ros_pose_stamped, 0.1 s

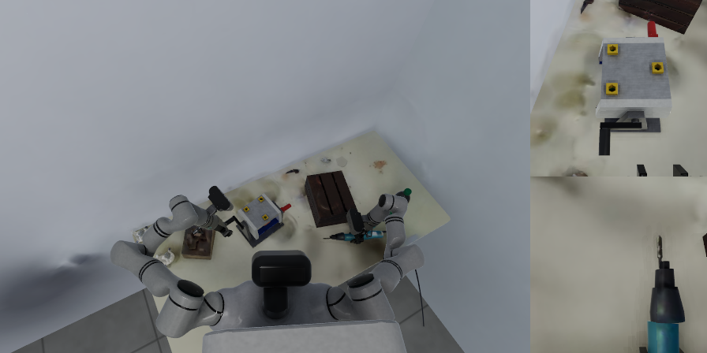R 337 -380 32, -1 18 -98, 100 7 1, 30. L 315 156 220, 21 -30 -93, -81 -58 0, 34. Camera -146 48 1287, 54 -4 -84, -4 -100 2
right_pose: {position: {x: 0.3372, y: -0.3801, z: 0.0322}, orientation: {x: -0.681, y: -0.727, z: -0.063, w: 0.063}}
right_gripper: {position: 0.0300}
left_pose: {position: {x: 0.3153, y: 0.1565, z: 0.2204}, orientation: {x: 0.874, y: -0.449, z: 0.166, w: 0.086}}
left_gripper: {position: 0.0338}

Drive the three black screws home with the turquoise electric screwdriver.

right_pose: {position: {x: 0.3362, y: -0.3804, z: 0.0270}, orientation: {x: -0.681, y: -0.727, z: -0.062, w: 0.064}}
right_gripper: {position: 0.0000}
left_pose: {position: {x: 0.3151, y: 0.1564, z: 0.2205}, orientation: {x: 0.874, y: -0.449, z: 0.166, w: 0.086}}
left_gripper: {position: 0.0341}
